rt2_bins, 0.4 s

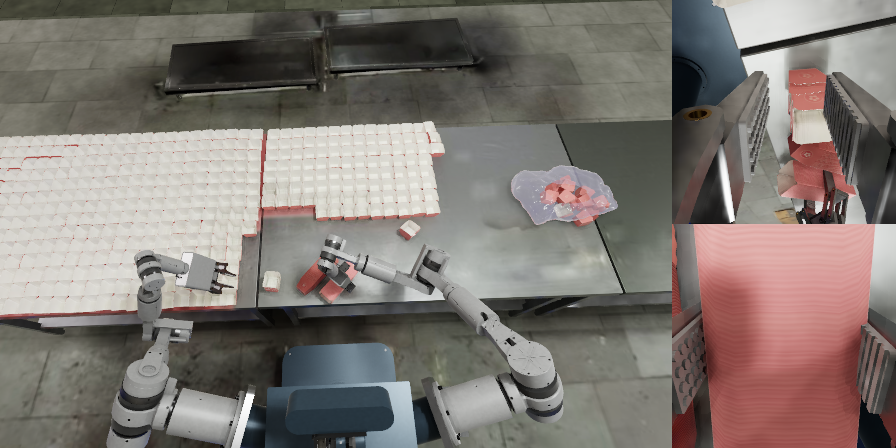R 381 -26 41, 14 -15 -98, -69 -73 1, 54. L 358 343 170, 8 -36 -93, 98 -16 15, 29. Camera 27 0 1256, 43 -1 -90, -4 -100 -1

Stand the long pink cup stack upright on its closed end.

0 128 128 141 172 155 116 90 128 128 128 128 128 128 160
